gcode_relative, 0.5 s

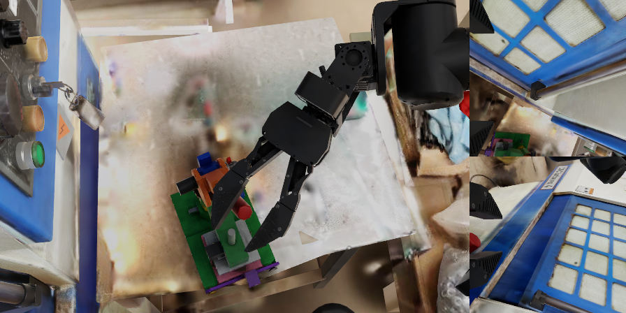R 294 -92 325, -15 92 -37, 99 16 0, 45. L 265 234 528, 54 -9 -84, -16 -99 0, 108. Camera 169 35 1039, 26 -26 -93, -71 -71 0

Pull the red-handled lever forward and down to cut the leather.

T1 G91 G1 X-14.2 Y5.5 Z-12.6 A0.0 B0.0 C0.0 S44.4
T2 G91 G1 X0.0 Y0.0 Z0.0 A0.0 B0.0 C0.0 S107.8
